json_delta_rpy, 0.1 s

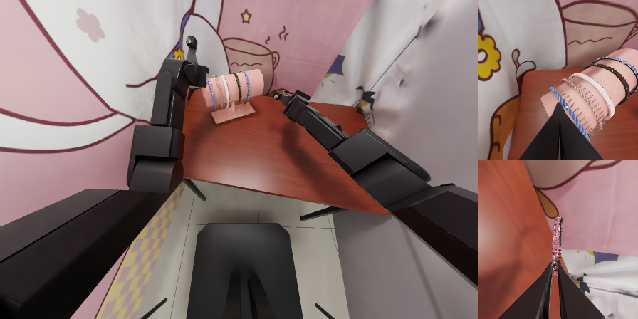R 766 -234 116, 86 -28 -44, 32 -38 87, 9. L 786 175 213, 80 -20 -57, -25 -97 -1, 0. Base. Camera 220 26 523, 50 0 -87, 0 -100 0

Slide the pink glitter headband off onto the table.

{"right": {"position": {"x": -3.6, "y": -2.9, "z": -5.4}, "rotation": {"roll": -3.7, "pitch": -1.9, "yaw": 1.2}, "grip": 0.00}}
